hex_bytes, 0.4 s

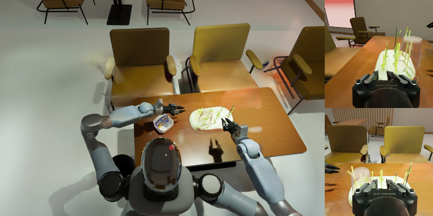R 405 1018 613, -11 48 87, 99 0 12, 23. L 169 1115 748, 88 38 28, 30 -1 -95, 23. Camera 1234, 1 83 56, 100 -1 0

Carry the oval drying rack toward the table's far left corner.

8257FB83B7E182480CC8884A7EB91F78B82C82AC8E
